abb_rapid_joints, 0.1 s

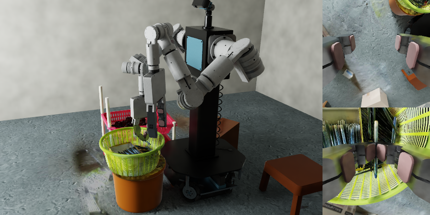R joints -39 107 39 -61 30 104 132, 411 15 431, 1 1 -100, -98 -18 -1, 14. L joints -144 -81 114 -107 -54 149 -14, 459 415 673, -5 1 -100, -69 -73 3, 102. Camera 901 1675 1273, -32 -88 -34, -94 34 0
T_ROB_R: MoveAbsJ [-39.0,106.7,39.4,-61.0,30.1,104.4,132.0], vmax, fine, tool0;
T_ROB_R: g_MoveTo 14.0;
T_ROB_L: MoveAbsJ [-143.8,-80.6,114.1,-106.8,-54.2,149.1,-14.4], vmax, fine, tool0;
T_ROB_L: g_MoveTo 102.0;

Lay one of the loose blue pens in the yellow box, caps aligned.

T_ROB_R: MoveAbsJ [-38.9,106.8,39.4,-60.7,30.2,104.4,131.7], vmax, fine, tool0;
T_ROB_R: g_MoveTo 13.7;
T_ROB_L: MoveAbsJ [-144.0,-80.8,114.2,-106.6,-54.3,149.1,-14.5], vmax, fine, tool0;
